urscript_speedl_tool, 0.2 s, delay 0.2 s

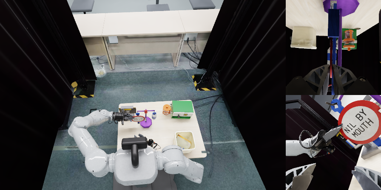R -70 1265 423, -65 -11 75, 41 78 48, 69. L -106 1211 576, 96 26 6, -6 0 100, 3. Camera 1414, -1 83 56, 100 2 0

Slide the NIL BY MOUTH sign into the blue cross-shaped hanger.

speedl(in_tool([0.000, 0.000, 0.000, 0.00, 0.00, 0.00]), a=5) # right
rq_move(30) # right
speedl(in_tool([0.052, 0.004, 0.014, 0.00, 0.00, 0.00]), a=5) # left
rq_move(255) # left
